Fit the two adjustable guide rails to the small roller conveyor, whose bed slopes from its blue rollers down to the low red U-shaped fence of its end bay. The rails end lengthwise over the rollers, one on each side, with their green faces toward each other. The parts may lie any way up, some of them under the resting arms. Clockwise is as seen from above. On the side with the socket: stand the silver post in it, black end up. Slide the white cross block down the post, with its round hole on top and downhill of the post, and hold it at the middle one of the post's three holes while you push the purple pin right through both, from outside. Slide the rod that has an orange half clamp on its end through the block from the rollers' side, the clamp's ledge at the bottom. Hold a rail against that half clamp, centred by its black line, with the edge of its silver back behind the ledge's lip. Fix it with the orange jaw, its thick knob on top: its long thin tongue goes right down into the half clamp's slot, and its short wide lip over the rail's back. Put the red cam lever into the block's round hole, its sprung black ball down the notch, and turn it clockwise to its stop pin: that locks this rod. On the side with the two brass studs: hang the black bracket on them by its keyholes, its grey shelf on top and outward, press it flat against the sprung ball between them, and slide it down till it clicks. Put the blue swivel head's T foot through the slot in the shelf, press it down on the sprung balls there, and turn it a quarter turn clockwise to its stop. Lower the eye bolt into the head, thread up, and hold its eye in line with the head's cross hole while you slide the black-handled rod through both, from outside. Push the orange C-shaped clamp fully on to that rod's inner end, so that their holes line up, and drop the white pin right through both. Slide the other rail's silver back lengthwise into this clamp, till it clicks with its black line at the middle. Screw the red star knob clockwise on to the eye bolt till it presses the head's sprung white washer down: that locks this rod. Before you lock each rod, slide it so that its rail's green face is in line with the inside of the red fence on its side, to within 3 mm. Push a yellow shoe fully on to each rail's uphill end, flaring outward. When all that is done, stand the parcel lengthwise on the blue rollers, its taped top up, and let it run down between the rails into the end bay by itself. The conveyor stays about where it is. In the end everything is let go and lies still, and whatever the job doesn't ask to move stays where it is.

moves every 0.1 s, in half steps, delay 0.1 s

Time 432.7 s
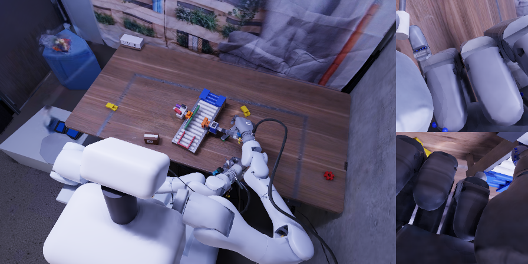C559 R537768417466588533448512415037e570717277 L534794382465543583592499539010e428750340

R563470486501502498508
R565468482501502498508
R562472485e497490473
R562472485e492500474
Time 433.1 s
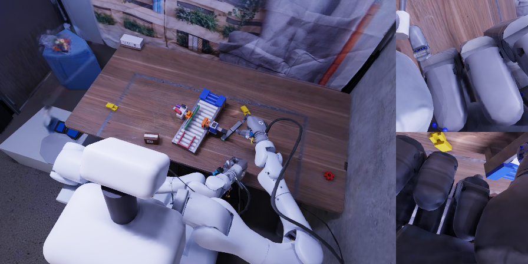C559 R549762414467588534448513416046e572710272 L534794382465543583592499539010e428750340

R565468482
R563468486
R563470486
R562472485
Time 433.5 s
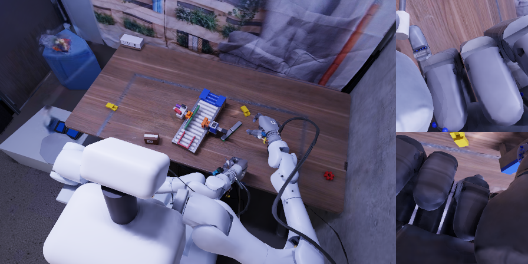C559 R560757411467588533448513416046e571709268 L534794382465543583592499539010e428750340

R561472486e494508490
R538482490e494512494
R532484493
R529484494
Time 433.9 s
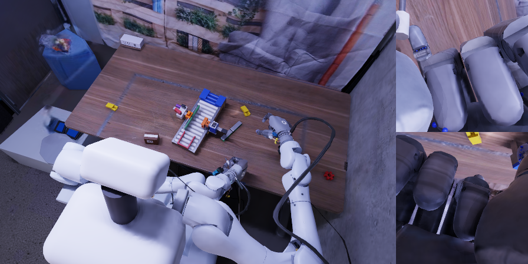C559 R568752408467588533448513416046e570709266 L534794382465543583592499539010e428750340

R531486495
R526488494
R521490496
R516492496
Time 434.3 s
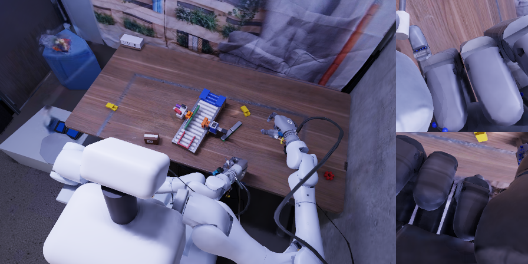C559 R573750407468588534448513416046e570709266 L534794382465543583592499539010e428750340

R515494495
R516494496
R516494496
R513494498
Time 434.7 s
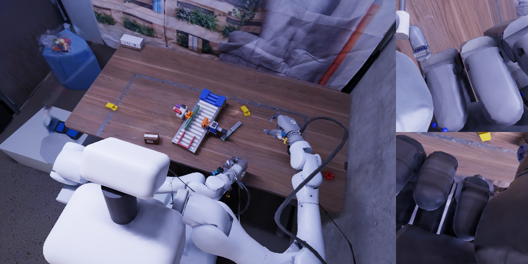C559 R576748407468588534448513416046e570708265 L534794382465543583592499539010e428750340

R505496499
hold
hold
hold
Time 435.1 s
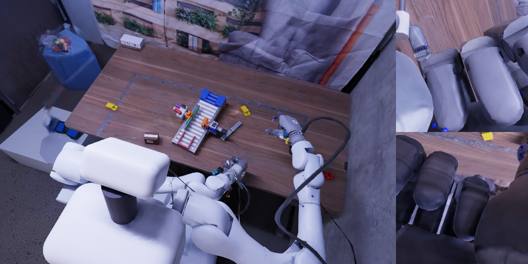C559 R577748406468588534447513416046e570708265 L534794382465543583592499539010e428750340

hold
L499478506495504493493
L498458512490506485493
L493434528485508478493
L490422533483510474493
L488410541482510471493
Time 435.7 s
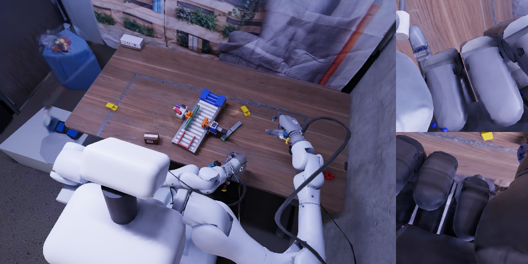C559 R577748406468588534447513416046e570708265 L534785383476555580594492534010e421751344

L487410543482510471493
L486414545483510469493
L485418547483508469493
L483426546482506471493
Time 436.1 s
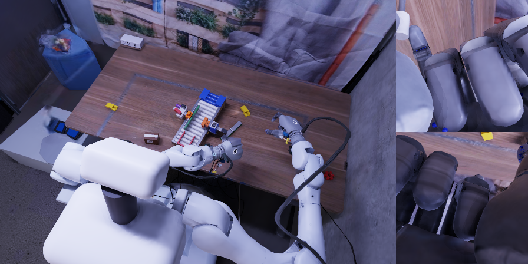C559 R577748406468588534447513416046e570708265 L534769388493568573593478528010e413751349

L485430547480506470493
L483440546481506469493
L481446549481504469493
L479458548480502470493
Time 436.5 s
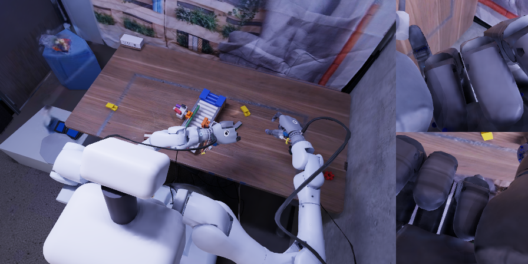C559 R577748406468588534447513416046e570708265 L532753395518578560588460526010e404750354

L482464547479502472493
L480478546479500472493
L479486548479498472493
L478494547475496472493
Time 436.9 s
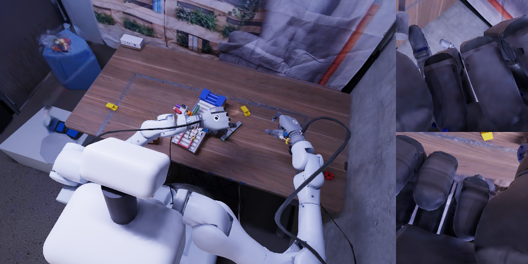C559 R577748406468588534447513416046e570708265 L530745401535579549579447530010e399750355

L477496549474494473493
L472502549471490479493e481500489
L471504548469486482493e485502487
L466510547469482489493
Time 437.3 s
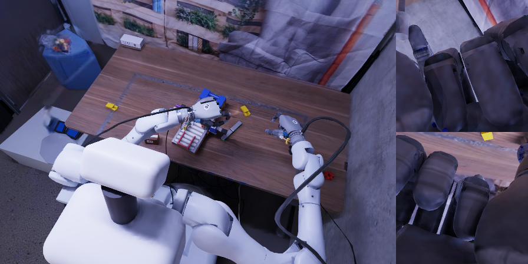C559 R577748406468588534447513416046e570708265 L526743410551579534565439545010e395750352

L466514543469480494493
L467514538467478497493
L466514536467476502493
L465512533468476504493
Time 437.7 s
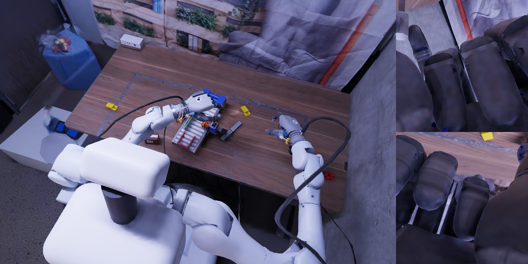C559 R577748406468588534447513416046e570708265 L520745418550583524556447563010e394751348

L466510531469478505493
L467510530469478510493
L468510528470478513493
L469518526472480512493
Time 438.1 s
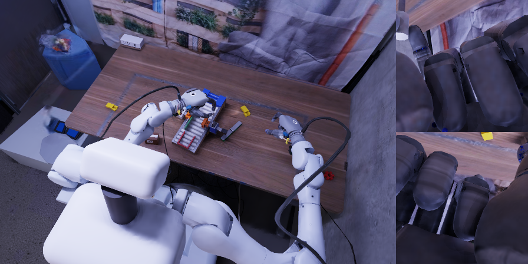C559 R577748406468588534447513416046e570708265 L512749425540591511546470584010e399753344

L468530528472480512493
L480550519483488509493
L495554509494496503493
L499558502
